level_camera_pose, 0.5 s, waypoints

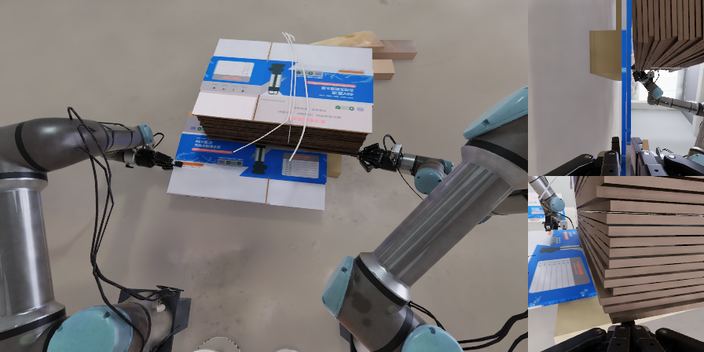R 343 905 464, -83 38 42, 45 0 89, 0. L -370 929 432, 98 10 -19, 10 -100 -2, 15. Camera 999, -2 93 38, 100 2 0
R586726366417538542545500589000 L408732358598510481510400498015

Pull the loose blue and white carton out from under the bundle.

L404730354598499481499400501000
